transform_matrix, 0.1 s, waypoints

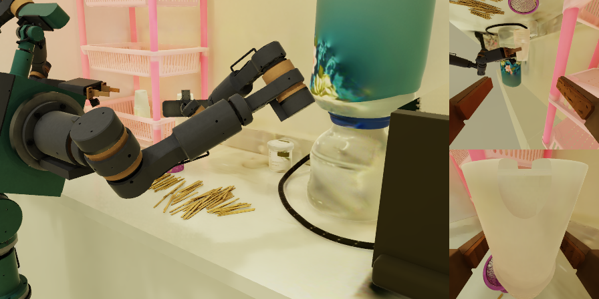R 524 -77 217, 67 71 -22, 72 -69 0, 59. L 412 158 260, 47 -88 -8, 88 47 0, 68. Camera -438 -1005 507, 74 59 -31, 62 -78 0
right matrix: 0.151 0.724 0.673 0.524 0.155 -0.690 0.708 -0.077 0.976 -0.003 -0.216 0.217; gripper: 0.059
left matrix: -0.037 0.884 0.466 0.412 0.070 0.467 -0.881 0.158 -0.997 0.000 -0.079 0.260; gripper: 0.068

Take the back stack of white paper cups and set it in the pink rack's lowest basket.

right matrix: 0.123 0.798 0.590 0.468 0.172 -0.603 0.779 -0.058 0.977 0.005 -0.211 0.224; gripper: 0.056
left matrix: -0.016 0.971 0.239 0.402 0.085 0.240 -0.967 0.114 -0.996 0.005 -0.087 0.261
